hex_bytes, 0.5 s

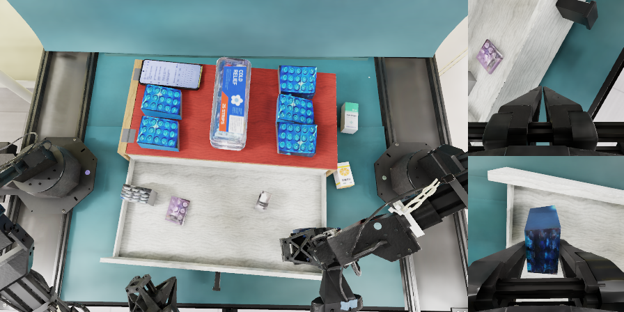R 173 706 -7, -1 100 0, -99 -2 -10, 33. L -139 758 -89, 35 73 59, 43 43 -79, 0. Camera 806, 1 96 28, 100 -1 0

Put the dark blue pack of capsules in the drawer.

7FA80293C7FB7F98353BD800800800800800800FFF
